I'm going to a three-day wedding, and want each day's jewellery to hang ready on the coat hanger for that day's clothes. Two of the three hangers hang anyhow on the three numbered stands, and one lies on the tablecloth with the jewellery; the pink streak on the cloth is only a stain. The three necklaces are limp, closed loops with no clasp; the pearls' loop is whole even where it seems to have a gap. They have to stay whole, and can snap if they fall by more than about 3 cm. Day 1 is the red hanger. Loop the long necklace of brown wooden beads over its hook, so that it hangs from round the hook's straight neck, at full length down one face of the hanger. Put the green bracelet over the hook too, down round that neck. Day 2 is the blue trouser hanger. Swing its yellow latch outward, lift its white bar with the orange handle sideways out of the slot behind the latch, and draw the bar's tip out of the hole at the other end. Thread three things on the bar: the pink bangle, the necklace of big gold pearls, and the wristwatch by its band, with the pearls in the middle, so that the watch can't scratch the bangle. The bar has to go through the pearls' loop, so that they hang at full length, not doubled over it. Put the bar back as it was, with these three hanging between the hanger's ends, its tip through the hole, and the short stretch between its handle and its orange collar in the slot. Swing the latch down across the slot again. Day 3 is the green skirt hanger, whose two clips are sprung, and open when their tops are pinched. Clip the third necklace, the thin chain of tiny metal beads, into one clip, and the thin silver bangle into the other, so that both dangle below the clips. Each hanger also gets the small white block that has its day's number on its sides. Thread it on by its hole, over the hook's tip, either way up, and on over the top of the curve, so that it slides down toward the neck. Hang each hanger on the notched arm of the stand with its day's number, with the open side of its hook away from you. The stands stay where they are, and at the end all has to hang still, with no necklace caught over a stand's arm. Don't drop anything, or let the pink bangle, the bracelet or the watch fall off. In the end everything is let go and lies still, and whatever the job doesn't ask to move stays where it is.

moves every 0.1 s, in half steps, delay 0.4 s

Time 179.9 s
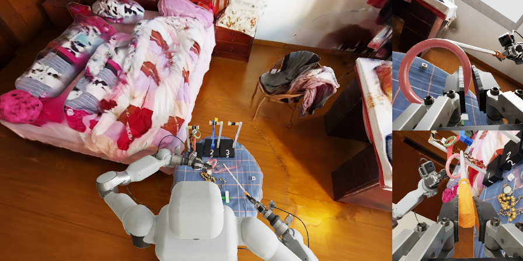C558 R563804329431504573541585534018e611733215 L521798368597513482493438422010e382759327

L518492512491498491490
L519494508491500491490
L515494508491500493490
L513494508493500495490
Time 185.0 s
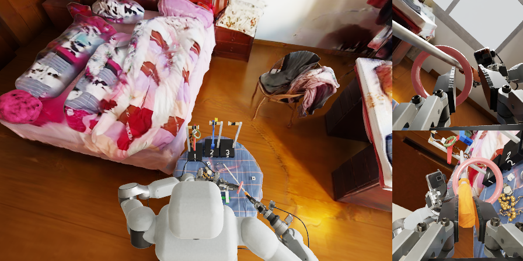C558 R563804329431504573541585534018e611733215 L556802336598494483484426435025e399784321

L424512517
L449506510
L458520501515496508500
L453534492528494513500
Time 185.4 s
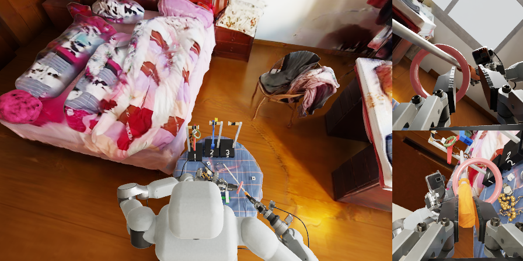C558 R563804329431504573541585534018e611733215 L550803337598493483484426435025e396782320

L463526494517496510500
L477526495518496512500e477490481
L479538496528494517500e475488481
L468546506531494522500
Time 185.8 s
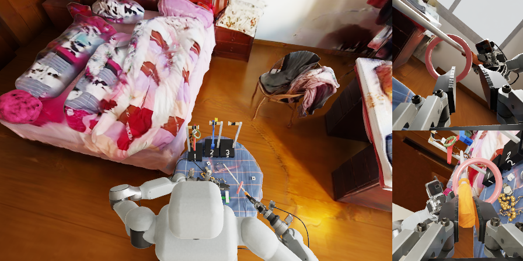C558 R563804329431504573541585534018e611733215 L540807338599500485489433427025e388778316

L469546512529498525500
L471546524527500527500
L472546534526500527500
L471546542526500529500
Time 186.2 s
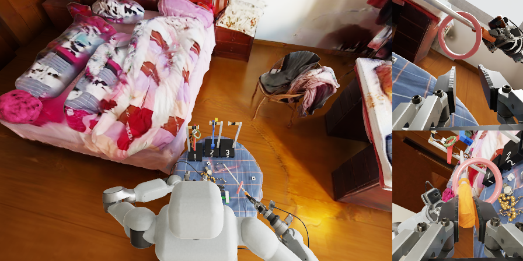C558 R563804329431504573541585534018e611733215 L535816337599514490499446416025e382774313

L471546546524502531500
L472542552522504534500
L475540558520504534500
L489520540512502519500e510496519
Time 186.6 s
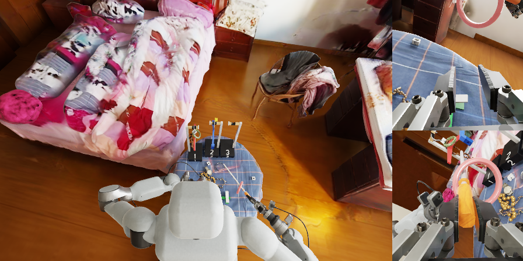C558 R563804329431504573541585534018e611733215 L528828344592538495509465407025e380769316

L487522540510502519500e512498519
L480536551514502529500
L488522546513502521500
L489518544510504519500
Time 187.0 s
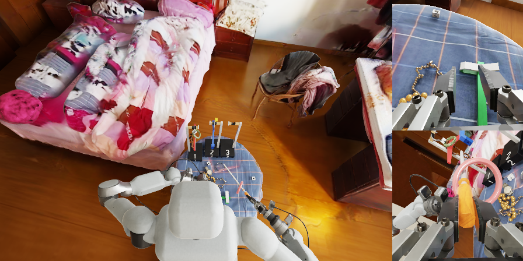C558 R563804329431504573541585534018e611733215 L524834352584554499513478403025e381766321

L483530544509504525500
L488522550509502523500
L494510531505502511500
L493510527505502509500e512474529
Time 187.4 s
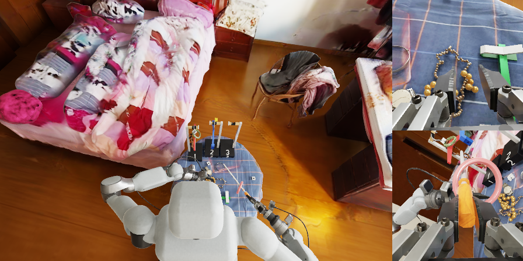C558 R563804329431504573541585534018e611733215 L520841360574567501514487402025e384765325

L491514525505502511500e514470535
L493512527505502511500
L493510521503500510500
L494508519503500510500
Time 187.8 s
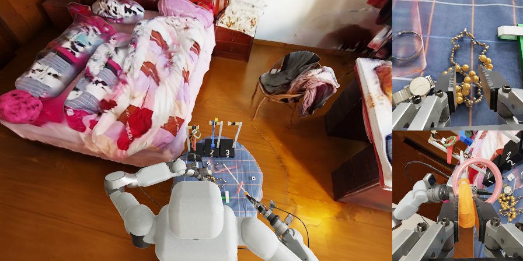C558 R563804329431504573541585534018e611733215 L518845367566575504513493401025e388762332

L496506517503500508500e513474525
L496504517503502506500e513470527
L492508517503502508500
L496506517503500508500
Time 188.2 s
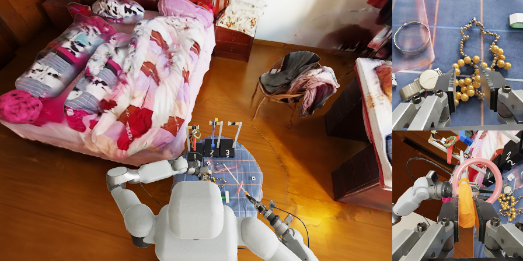C558 R563804329431504573541585534018e611733215 L516847370561579505513496401025e390758336

L499502510
L501498506e503484510
L499500504e501486508
L500498504
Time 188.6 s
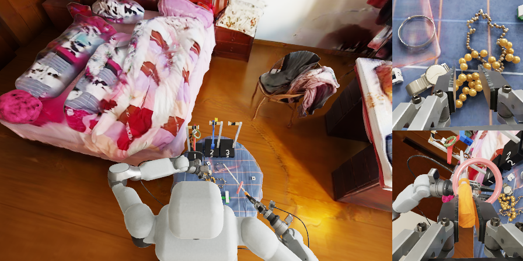C558 R563804329431504573541585534018e611733215 L515849373557582506513498401025e392755339

L500498504
L502498504
L502498504
L502498502
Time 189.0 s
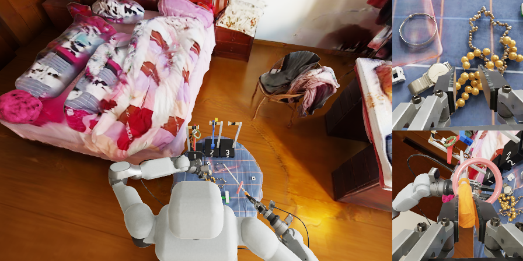C558 R563804329431504573541585534018e611733215 L515849373557582506513499401025e393754341

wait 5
L508510501500506502500
L516524502501510506500
L521532504501512508500
L519534504501512510500e549484536
L509522505501506506500e534476530
L505518505501504506500
L502524504501506506500
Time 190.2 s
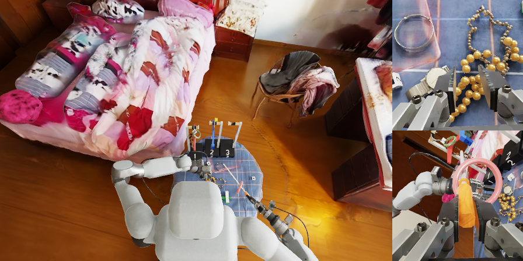C558 R563804329431504573541585534018e611733215 L519853373554584502506499400025e398753344

L508522501500506504500
L502514504
L500512502e514484512
L500516498e516482514
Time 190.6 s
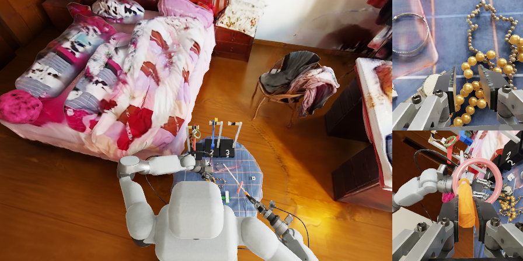C558 R563804329431504573541585534018e611733215 L521857373551586500502500400025e404751348

L498518500
L496516502500502502500
L500516502
L500512500
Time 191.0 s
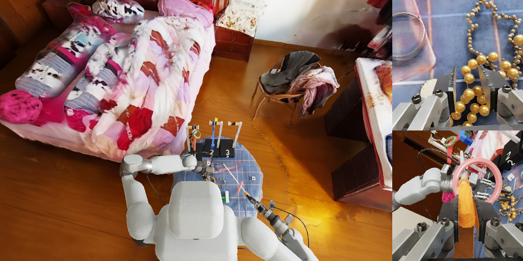C558 R563804329431504573541585534018e611733215 L521859373551586500501500400025e407751350

L500506498498500500474
L500502496498500500474e505492505
L500502498500500500484e505492505
L498502500502500502491
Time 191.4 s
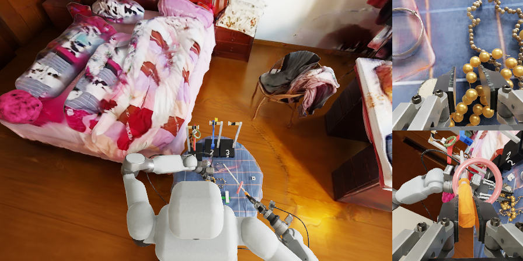C558 R563804329431504573541585534018e611733215 L521862374550587500500500400025e409750351

L498502498500500502491
L498502498500500500491
hold
hold
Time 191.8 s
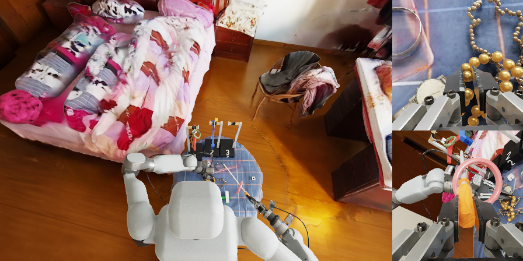C558 R563804329431504573541585534018e611733215 L521862374550586500500500400010e409749351

hold
L498502500
L498502498
hold
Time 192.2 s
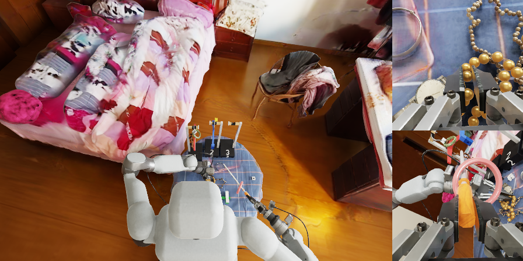C558 R563804329431504573541585534018e611733215 L521862374550586500500500400010e409749351

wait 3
L495480495
L493456489
L497438492
L501432496
L500432496e489446509
L500432498e493440511
L498434502
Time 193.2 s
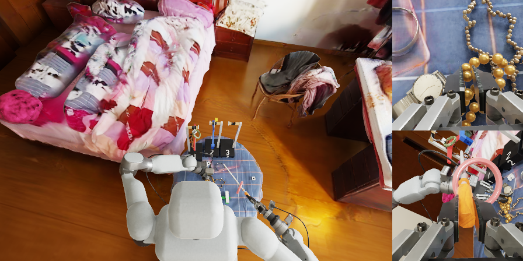C558 R563804329431504573541585534018e611733215 L520856372550587500501499400010e406745351

L496438502
L500436502
L502434502e499438506
L502432502e501430506
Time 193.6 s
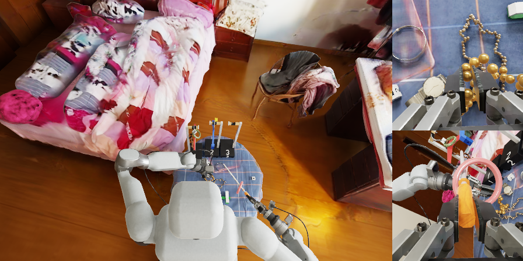C558 R563804329431504573541585534018e611733215 L519844371550587500501499400010e403736352

L499434504
L500460502
L500482504e502482502
L500496500e504488503
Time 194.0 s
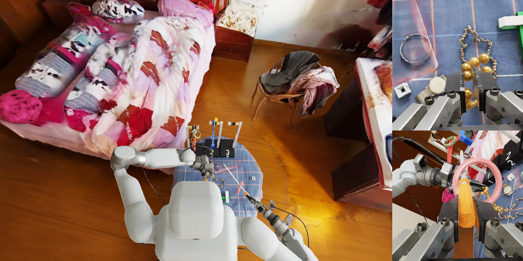C558 R563804329431504573541585534018e611733215 L519832370550586500501499400009e401728352

L502496502
L506496499
L506494499
L504494501
